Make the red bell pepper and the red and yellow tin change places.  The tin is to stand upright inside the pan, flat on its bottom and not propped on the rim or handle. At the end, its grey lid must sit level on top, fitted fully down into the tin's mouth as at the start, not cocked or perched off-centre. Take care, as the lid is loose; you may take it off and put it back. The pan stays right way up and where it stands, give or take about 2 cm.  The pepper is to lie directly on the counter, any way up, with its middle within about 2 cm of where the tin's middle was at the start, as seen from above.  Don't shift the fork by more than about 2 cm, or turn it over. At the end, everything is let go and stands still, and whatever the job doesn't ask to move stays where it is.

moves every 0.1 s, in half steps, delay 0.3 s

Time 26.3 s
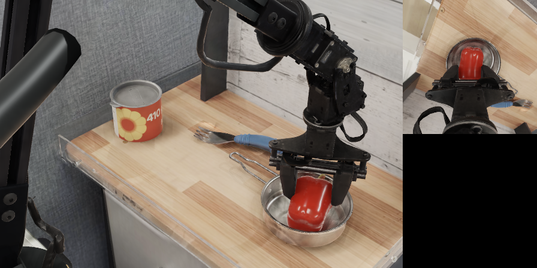C536 R531604358503600502403502524041

R500472492
R501450491
R505432494
R505458496
R507490496
R505504494
R505502494
R505502494
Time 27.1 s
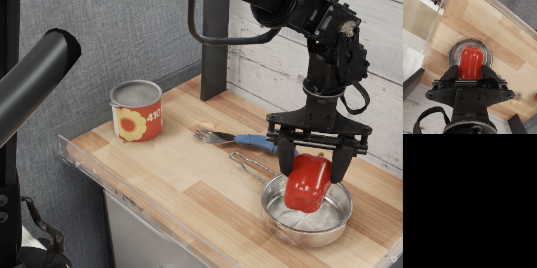C536 R530596357501600501403501523041

R505502494
R505502494
R505502494
R505502494
R505502494
R505502494
R505502494
R503500497
R503500497
R503500497
R503502497
R505500496
R503500497
R503500497
R503500497
R503500497
R503502497
R503502497
R503500497
R501502496
R503502497
R503500497
R485496511500500500490
R466490525500496500490
R440492543499492502490
R424490559500488500490
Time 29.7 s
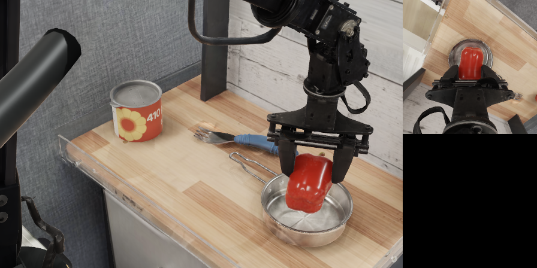C536 R530595356502600501403501522041

R410496563499486502490
R409498563498486501490
R412502562498486501490
R416504559498486501490
R430520546498488501490
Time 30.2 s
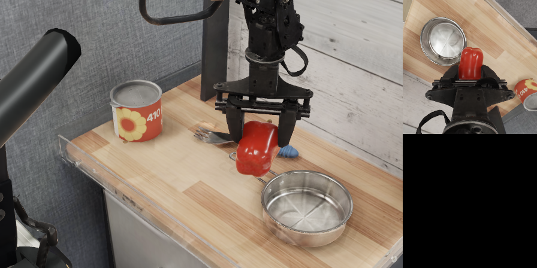C536 R515593370502600502401502515041

R445534540500490500490
R465548523499492502490
R480558508497494503490
R491554499
R493544498
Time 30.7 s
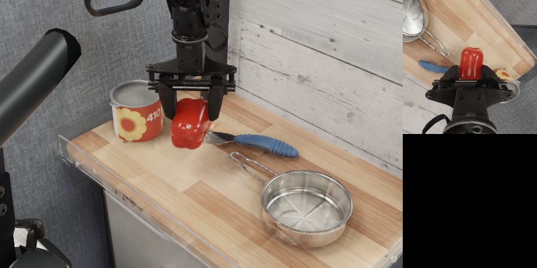C536 R498596382502600503400502505041

R493532498
R494522495
R494514495498498501515
R495512497498500501515
R494512495497500503511
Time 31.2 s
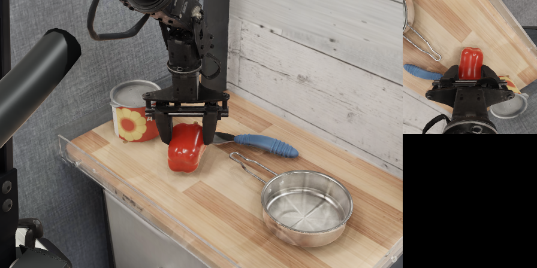C536 R497605383503600502400503503041

R494508495
R495506497
R495506497
R495506497
R495504497
R495502497
R494504495
R496504499
R495504497
R495504497
R495504497
R495504497
R495504497
R495504497
R495504497
R496504499
R495504497
R495504497
R495504497
R496504499
R496504499
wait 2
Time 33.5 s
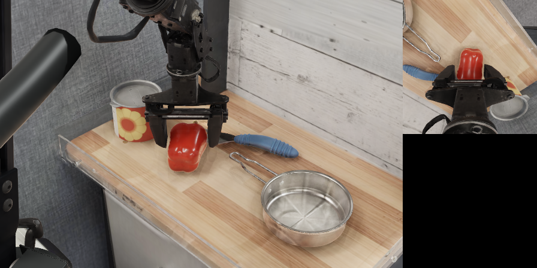C536 R497606383503600502400503503055

R497502497
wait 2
R500476500
R500448500
R498430507502498520500
R497422511505496543500
R500438534506498553476
R498454549504500555476
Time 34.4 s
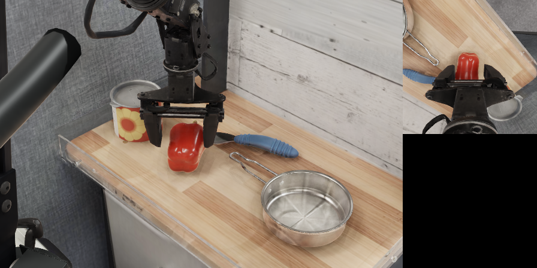C536 R496604381500600498400500503055

R491482559501496552487
R490498562501498546500
R490520555501498525500
R494534550
R498518528
